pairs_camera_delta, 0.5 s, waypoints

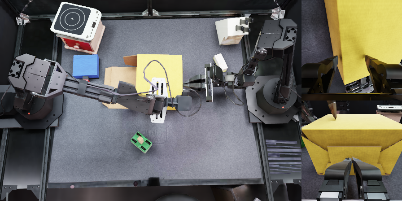R 137 -65 1004, -98 5 21, 2 -96 29, 0. L 44 -15 928, 23 -11 97, 2 -99 -12, 54. Camera 1010, -1 -29 -96

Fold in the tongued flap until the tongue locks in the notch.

R: position x=-30 y=+0 z=+6 rotation rx=+0.3 ry=+0.1 rz=-0.1 | L: position x=-1 y=+13 z=+18 rotation rx=-0.8 ry=-2.0 rz=+1.1
